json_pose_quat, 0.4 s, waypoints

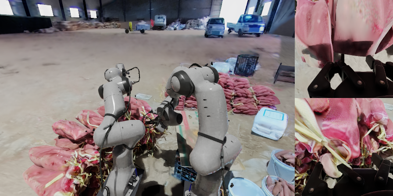R 454 197 147, 45 72 -53, 75 -62 -21, 88. L 679 514 207, -11 -15 -98, -78 62 0, 62. Camera -520 -73 883, 86 25 -45, 28 -96 0
{"right": {"position": [0.454, 0.197, 0.147], "rotation": [0.284, -0.812, -0.327, -0.391], "gripper": 0.088}, "left": {"position": [0.679, 0.514, 0.207], "rotation": [0.084, 0.433, -0.896, 0.043], "gripper": 0.062}}

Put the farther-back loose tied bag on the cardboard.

{"right": {"position": [0.454, 0.196, 0.148], "rotation": [0.285, -0.812, -0.328, -0.391], "gripper": 0.089}, "left": {"position": [0.655, 0.484, 0.199], "rotation": [0.144, 0.423, -0.893, 0.061]}}
